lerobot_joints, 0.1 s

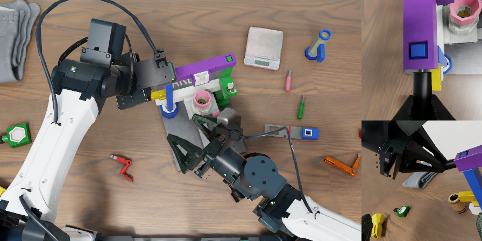R joints 49 69 18 49 0 32, 241 28 236, 65 76 -2, 64 -57 -53, 91. L joints -15 88 80 -53 18 59, 352 109 225, 36 -41 -84, -92 -28 -27, 15. Camera 22 38 925, 33 0 -95, 0 -100 0
{"right_j1.pos": 49.4, "right_j2.pos": 68.5, "right_j3.pos": 18.3, "right_j4.pos": 48.9, "right_j5.pos": -0.1, "right_j6.pos": 31.9, "right_grip.pos": 99, "left_j1.pos": -15.0, "left_j2.pos": 88.3, "left_j3.pos": 79.5, "left_j4.pos": -52.7, "left_j5.pos": 18.0, "left_j6.pos": 58.9, "left_grip.pos": 16}

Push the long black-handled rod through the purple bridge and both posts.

{"right_j1.pos": 49.4, "right_j2.pos": 68.5, "right_j3.pos": 18.3, "right_j4.pos": 48.9, "right_j5.pos": -0.1, "right_j6.pos": 31.9, "right_grip.pos": 100, "left_j1.pos": -14.9, "left_j2.pos": 88.4, "left_j3.pos": 79.6, "left_j4.pos": -52.2, "left_j5.pos": 19.6, "left_j6.pos": 58.8, "left_grip.pos": 0}
